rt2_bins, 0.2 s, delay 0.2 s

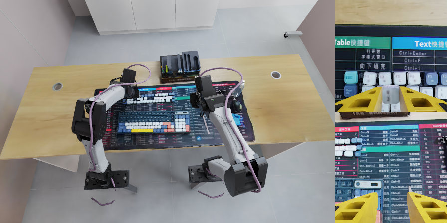R 309 -209 205, 59 -2 -81, -1 -100 1, 30. L 457 135 56, 47 2 -88, 3 -100 0, 16. Camera -123 -48 936, 45 -1 -89, -6 -100 -1

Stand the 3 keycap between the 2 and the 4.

0 128 128 128 128 128 128 174 128 128 127 129 128 129 225
